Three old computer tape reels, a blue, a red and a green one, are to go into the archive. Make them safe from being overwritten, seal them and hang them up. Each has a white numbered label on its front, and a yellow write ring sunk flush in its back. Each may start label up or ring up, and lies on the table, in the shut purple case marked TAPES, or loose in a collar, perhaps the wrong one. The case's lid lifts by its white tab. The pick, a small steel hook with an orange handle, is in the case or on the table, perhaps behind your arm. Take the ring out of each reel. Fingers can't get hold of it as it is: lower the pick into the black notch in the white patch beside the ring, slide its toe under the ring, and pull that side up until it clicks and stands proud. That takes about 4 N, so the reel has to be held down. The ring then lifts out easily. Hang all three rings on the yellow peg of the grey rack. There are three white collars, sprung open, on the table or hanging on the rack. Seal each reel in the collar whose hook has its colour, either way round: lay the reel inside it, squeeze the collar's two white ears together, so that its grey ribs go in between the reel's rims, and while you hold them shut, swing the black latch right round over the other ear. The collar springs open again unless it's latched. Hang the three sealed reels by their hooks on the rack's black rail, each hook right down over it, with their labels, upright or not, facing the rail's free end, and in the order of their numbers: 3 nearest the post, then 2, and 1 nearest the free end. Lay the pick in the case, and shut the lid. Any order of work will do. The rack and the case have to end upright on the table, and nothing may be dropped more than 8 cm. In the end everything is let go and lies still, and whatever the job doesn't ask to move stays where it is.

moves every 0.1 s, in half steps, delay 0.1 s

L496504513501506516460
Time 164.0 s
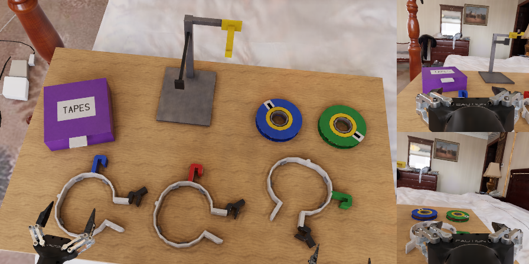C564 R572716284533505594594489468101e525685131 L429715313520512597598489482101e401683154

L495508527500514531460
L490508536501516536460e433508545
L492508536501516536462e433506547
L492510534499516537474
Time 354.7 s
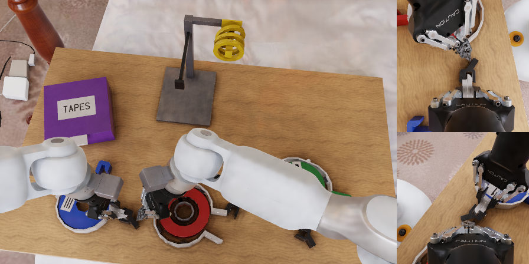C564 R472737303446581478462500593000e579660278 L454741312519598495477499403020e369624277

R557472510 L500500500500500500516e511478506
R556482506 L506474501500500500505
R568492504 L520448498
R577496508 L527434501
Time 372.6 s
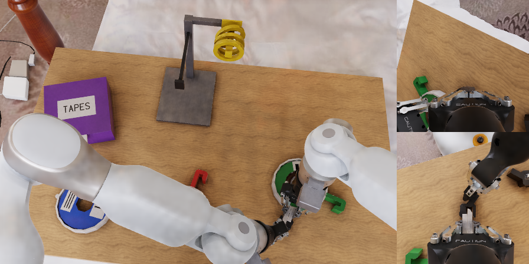C564 R563740312489598481410498543020e608626256 L555740297551584519425555463000e438639310

L495502505e496508501
L497502505e496508501
L498502502
L498502502
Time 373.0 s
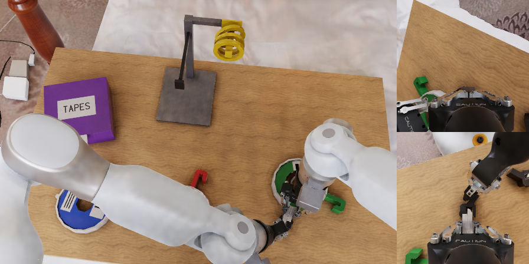C564 R563740312489598481410498543020e608626256 L555740297551584519424555464000e437640310

hold
L503482493
L509462484
R502500498500500498519 L490448488501502494500
R500500498500500498519 L466446490497502486500
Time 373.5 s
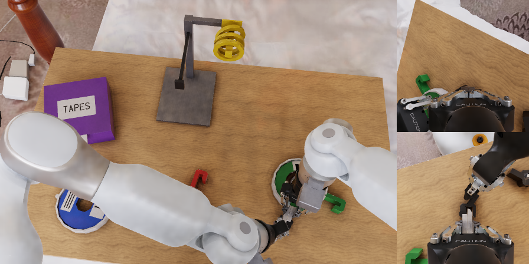C564 R563740312489598481410498543020e608626256 L555738297550584520424554462000e437638310

R500500500500500500516 L447450498495500483500
R498476513502500500505 L446454496494502481500
R500452522506500497500 L442460496492502481500
R500438531507500495500 L436466497492500481500
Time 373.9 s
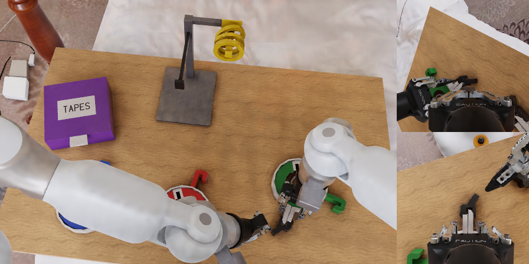C564 R563737313490598481410499543037e608625256 L544727298560578517432562460000e416636307

R495456519506500497500 L457478498496500489500
R497482539508506497500 L457478496498500488540
R499496559509514496500 L451468497497500482540
R499498571514518497500 L435470500494498481540
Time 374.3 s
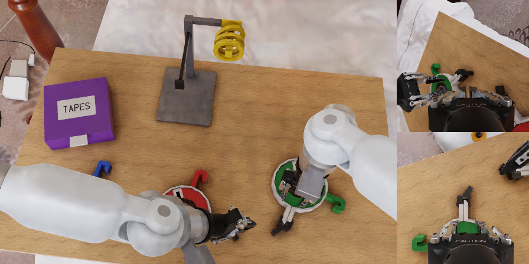C564 R563730319492599486411500546037e606622257 L533721299568572516439567458017e398636301

R499500549510512498500 L459478497497500486533
R501500549508512497530 L457478498500498488520
R500500565507516495530 L447470498501498482510
R498500576509520494522 L435470502500496480500e402522410
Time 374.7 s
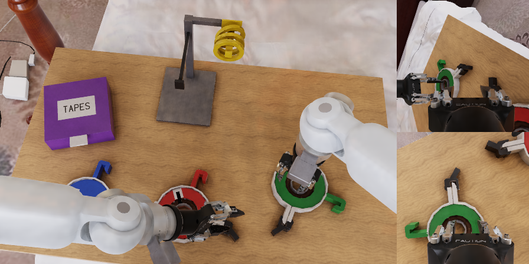C564 R563730328494600493415498553045e604622260 L524717300574565516446572456057e383636292

R499500551505514495506 L457480498500496488500e435520437
R500498520 L459478497501494486500
R501498506 L451466499504496479500
L435474500502492479500
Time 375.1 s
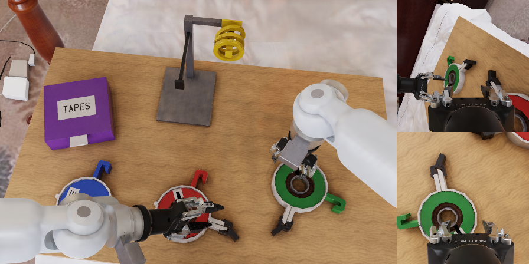C564 R563730337496600497420499560067e599623266 L513711301581555519457578455059e367639277

L457482498502494487500
L462486495506498489500
L463480497512500486500
L459490499508498488500
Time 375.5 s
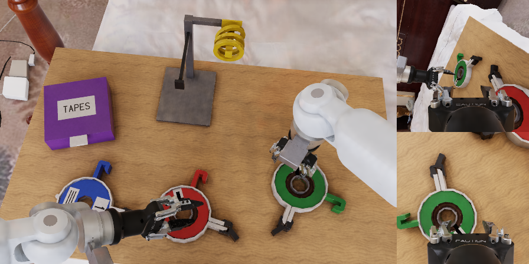C564 R563730337496600497420499561067e599623266 L501706302587543525470585457059e356640259

L469490498506500491500
L475492498507500493500
L479494498505500495500
L489498496
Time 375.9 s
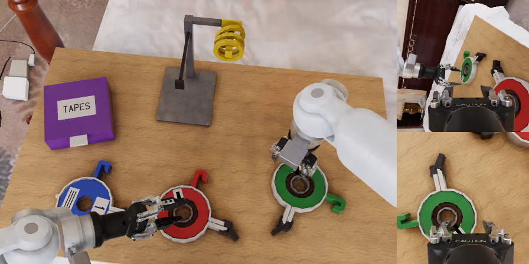C564 R563730337496600497420499561067e599623266 L495704303589536528476589461059e352641249

L493498497508502499500
L491496496514506497500
L487500494514506497500
L485500497514506499500
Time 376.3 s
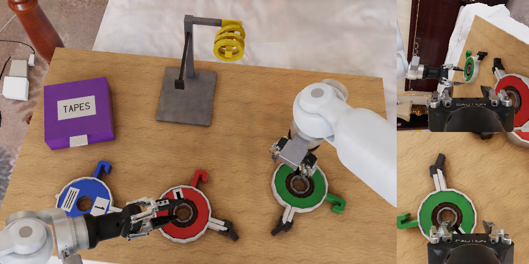C564 R563730337496600497420499561067e599623266 L492703302590532529477592468059e351641245

L487500496514508499500
L493500497508504499500
L497502496
L501500494
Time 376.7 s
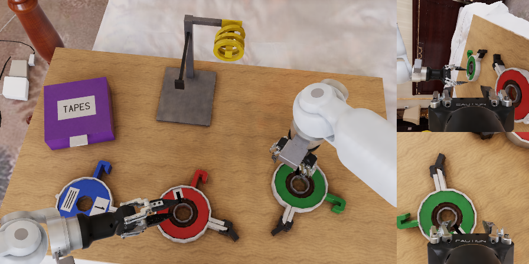C564 R563730337496600497421499561067e599623266 L489703303591529529478594475059e350641243

L503500493
L505500493
L505500493
L503498495
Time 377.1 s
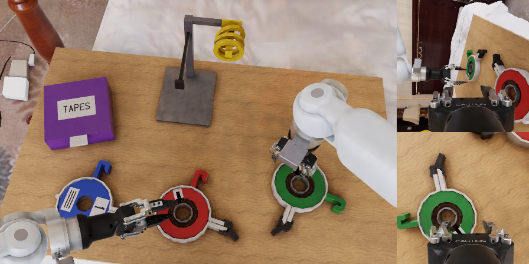C564 R563730337496600497421499561067e599623266 L489703302591529529477594475059e350641243

hold
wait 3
R499516496
R499528494502498500500
R499528492
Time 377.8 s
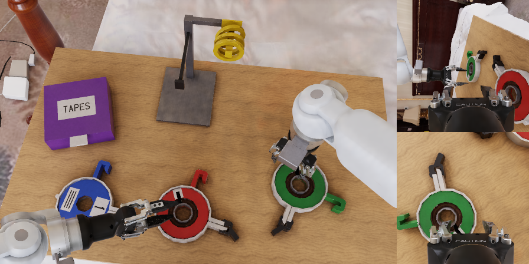C564 R563731337496600497420499561067e599623266 L490703302591529529477594476059e350641243

R499522494
R500520498
R502518500
R502516500
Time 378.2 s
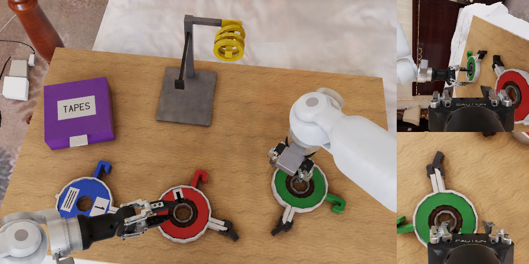C564 R562736336496600498420498560067e599625266 L490703302591529529477594476059e350641243

R502516500
R500512500
R500510500
R502510500
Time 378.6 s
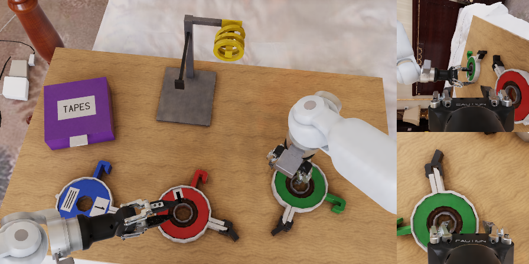C564 R562738336496600497420498560067e598627267 L490703302591529529477594476059e350641243

R502508500500500500460
R502504500500500500460
R502500502500500500460
R500502500500500500460
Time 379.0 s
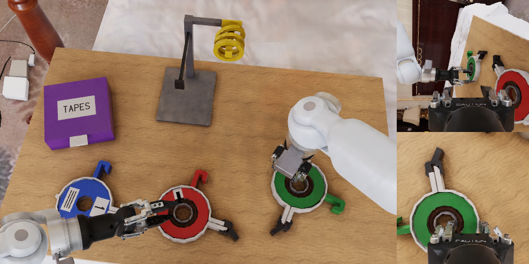C564 R563739336496600498420498560047e598627267 L490703302591529529477594476059e350641243

R500502500500500500460
R500500500500500500460
R500500500
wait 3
R498470498
R495440497498502502490
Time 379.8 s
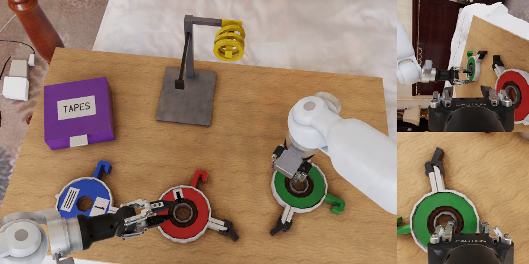C564 R563739336496600497420499560047e598627267 L490703302591529529477594476059e350641243

R496420503
R478438500496514509490
R457456490489528516490
R453468490487532517490
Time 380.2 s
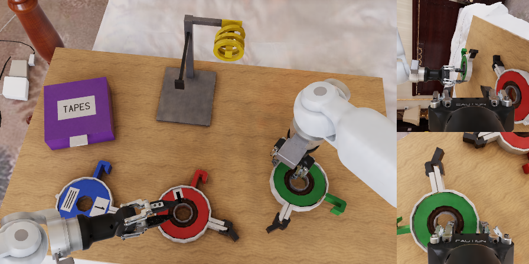C564 R559728334490599493426497567047e599622265 L490703302591529529477594476059e350641243

R456472492489530516490
R453474488489530516490
R455474486487530517490
R455472488485530517490 L496486503505500485509
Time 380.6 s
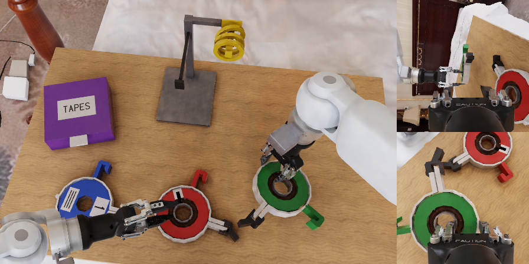C564 R549723329476596488443496582047e599623265 L490703302591529529477594476059e350641243

R455472490484530515490e498494500 L492472503513500469509
R455474490484528515490e496492503 L485482507512500465506
R457474490482528515490 L487484504510500466500
R459474489481528516490 L487484506510500466500
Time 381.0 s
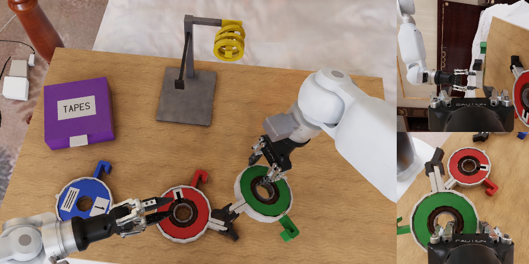C564 R539719325462591483463502593047e599623265 L488696302595505529499599485067e351642247

R457474488481526516490 L487482506512500465500
R457474488479526516490 L487482506512500465500
R457474488476526515490 L489482506512500465500
R459476489476524515490e495504505 L489482506512500467500e529546550
